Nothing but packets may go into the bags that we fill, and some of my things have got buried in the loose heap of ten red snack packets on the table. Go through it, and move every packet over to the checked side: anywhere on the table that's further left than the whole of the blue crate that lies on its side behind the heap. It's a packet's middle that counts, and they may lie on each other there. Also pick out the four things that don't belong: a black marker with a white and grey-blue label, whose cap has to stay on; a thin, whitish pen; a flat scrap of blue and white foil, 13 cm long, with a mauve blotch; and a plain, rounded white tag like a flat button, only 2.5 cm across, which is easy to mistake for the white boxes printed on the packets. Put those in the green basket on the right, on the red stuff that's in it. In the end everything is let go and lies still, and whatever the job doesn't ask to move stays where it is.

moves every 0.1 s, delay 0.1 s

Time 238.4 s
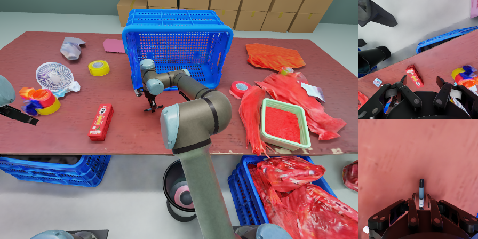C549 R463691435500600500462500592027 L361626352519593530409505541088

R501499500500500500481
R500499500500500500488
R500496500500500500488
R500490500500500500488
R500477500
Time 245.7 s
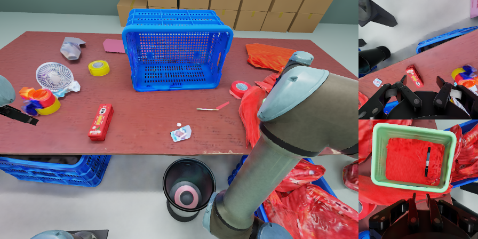C549 R619657403500600500477500403032 L361626352519593530409505541088

R438510536500494500500
R438513536500494500500
R439517537500494500508
R439519537500494500508
R439521536500494500511
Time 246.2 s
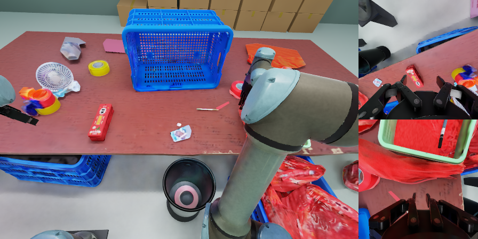C549 R590662418500600500487500401036 L361626352519593530409505541088

R439520535500494500500
R440521535500494500507
R440522535500494500500
R448524531500495500506
R456525526500496500500
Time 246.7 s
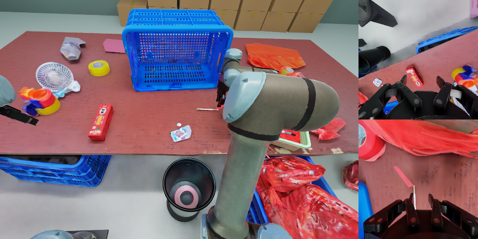C549 R562672432500600500496500400047 L361626352519593530409505541088

R473522516
R484518509
R496509503
R498504502
hold
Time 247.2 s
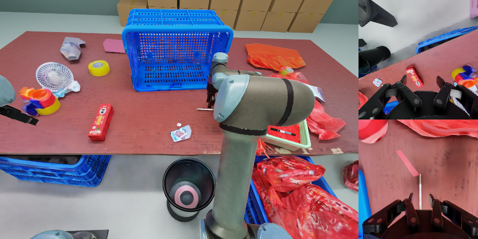C549 R552680438500600500499500400050 L361626352519593530409505541088

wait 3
R502506500
R504512500500498500500
R506521500
R507527500500497500500
R505526499
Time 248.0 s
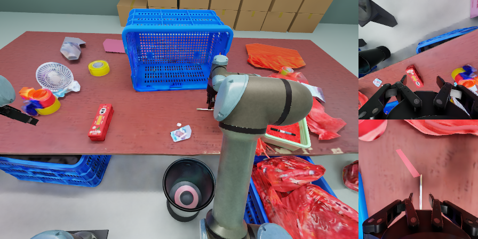C549 R554684438500600500501500400050 L361626352519593530409505541088

R503521499
R501511499
R501506500
R500502500500500500460
R500501500500500500460
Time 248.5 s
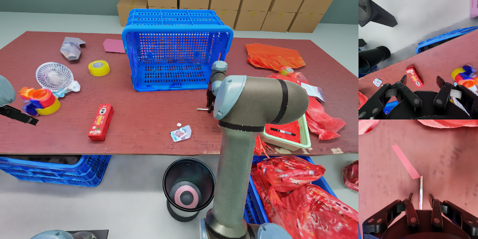C549 R554691438500600500502500400049 L361626352519593530409505541088

R500500500500500500460
R500500500500500500468
R500500500500500500484
R500500500500500500491
R500500500500500500494
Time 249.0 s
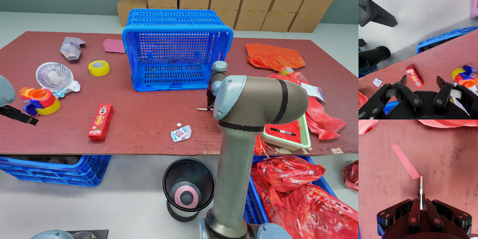C549 R554691438500600500502500400006 L361626352519593530409505541088

R500500500500500500494
R500495500500500500494
R500490500
R500478500
R501468501
R501470501
R500478501
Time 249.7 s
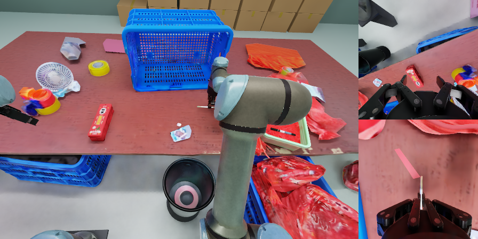C549 R554684438500600500502500400006 L361626352519593530409505541088

R500489500
R500493501
R500497500
R500498500
hold
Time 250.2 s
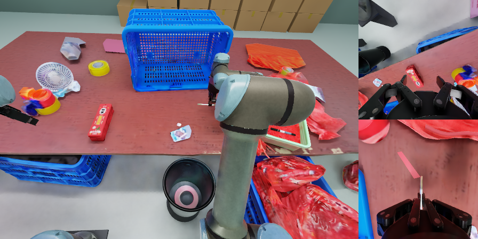C549 R554680438500600500502500400006 L361626352519593530409505541088

R500498500
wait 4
R505497498
R510495496500501500494
R524488489500503500494
R534483484500504500494
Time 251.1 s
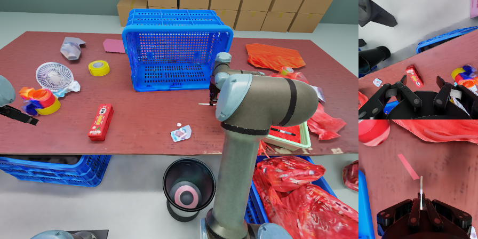C549 R557679437500600500501500400006 L361626352519593530409505541088

R549475477500505500494
R555472475500506500494
R560469472500507500494
R559469472500506500494
R560471471500506500494
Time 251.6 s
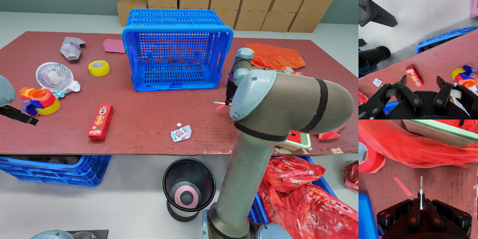C549 R580667428500600500492500400006 L361626352519593530409505541088

R560474471500506500494
R562479471500507500494
R563482471500507500494
R565489470500507501494
R565493469500507501494
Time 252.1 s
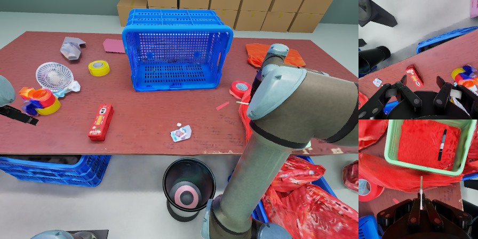C549 R608656416500600501482501402006 L361626352519593530409505541088

R565498469500507501494
R565499469499507500494
R564505470499507500494
R565509470500507500494
R555527475500506500494
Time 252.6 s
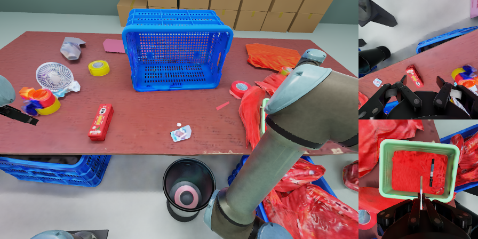C549 R638656403500600500472500404006 L361626352519593530409505541088

R546542479500505500494
R525548488
R514543493
R502531498
R502523499
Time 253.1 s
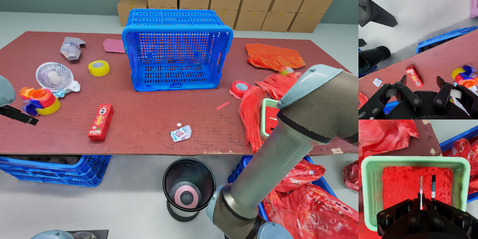C549 R653672397500600500466501406006 L361626352519593530409505541088

R501512500500500500520
R500509500500500500520
R500504499500500500520
R500503499499500501509
hold
